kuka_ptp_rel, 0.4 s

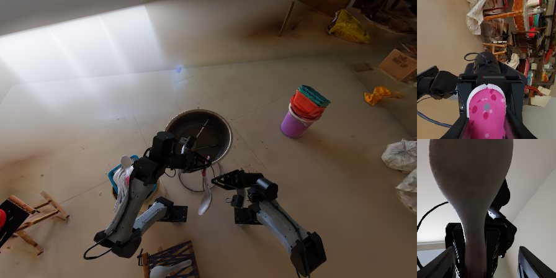R joints 30 38 15 69 -62 -60, 69 -20 731, -16 92 35, -16 -37 91, 51. L joints -22 52 71 -56 58 -50, 130 22 744, 7 -95 -31, -12 -32 94, 25. Camera -133 8 1352, 52 2 -85, 3 -100 0

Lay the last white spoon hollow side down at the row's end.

R: PTP_REL {A1 -0.69, A2 0.67, A3 -0.04, A4 2.62, A5 -0.91, A6 1.63}
R: GRIP(52.0)
L: PTP_REL {A1 -0.04, A2 -2.37, A3 -3.20, A4 5.86, A5 1.43, A6 -3.86}
L: GRIP(0.0)
